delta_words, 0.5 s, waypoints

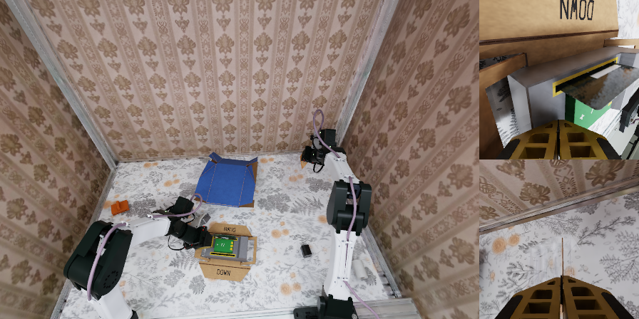R 300 767 717, -18 73 66, 95 30 -7, 1. L -123 853 340, 67 74 -7, 74 -67 -8, 0. Camera 896, -1 74 67, 100 1 0

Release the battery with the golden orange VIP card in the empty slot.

R down 5 tipaway 0 close 1 L left 3 down 4 away 1 tipleft 2
